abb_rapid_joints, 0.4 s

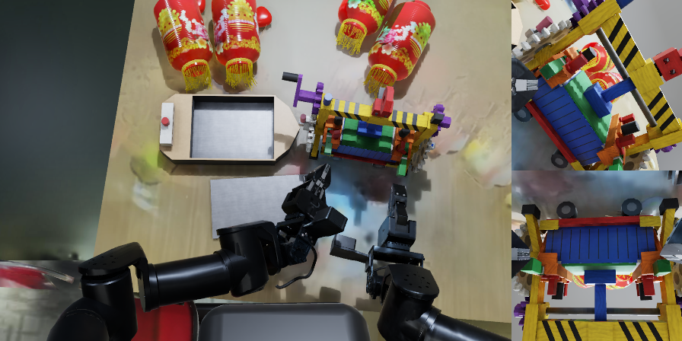R joints 0 -49 63 -115 17 65 -41, 367 -279 107, 95 -18 -26, 26 -7 96, 0. L joints -27 13 -86 -79 22 12 46, 415 -123 96, 87 -41 -26, -49 -75 -45, 0. Camera 155 20 1162, 24 0 -97, 0 -100 0
T_ROB_R: MoveAbsJ [0.3,-48.7,63.0,-115.2,17.1,64.7,-40.9], vmax, fine, tool0;
T_ROB_R: g_MoveTo 0.0;
T_ROB_L: MoveAbsJ [-27.3,12.9,-85.7,-79.4,21.7,12.1,46.3], vmax, fine, tool0;
T_ROB_L: g_MoveTo 0.0;

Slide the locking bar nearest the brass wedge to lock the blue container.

T_ROB_R: MoveAbsJ [-1.0,-48.1,62.8,-113.3,16.9,63.8,-40.2], vmax, fine, tool0;
